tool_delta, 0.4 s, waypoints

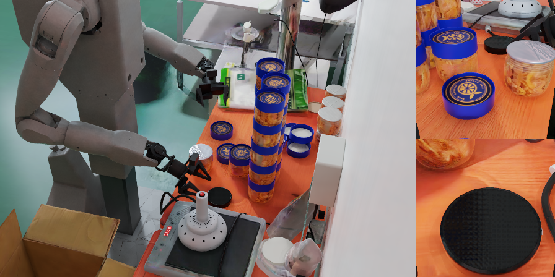R -14 1331 1343, 84 45 -29, -32 0 -95, 89. L 24 1238 1727, 13 15 -98, -99 0 -13, 90. Camera 1377, 0 64 77, 100 0 0

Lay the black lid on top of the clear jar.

R484506533497501501501 L500500500500500500501
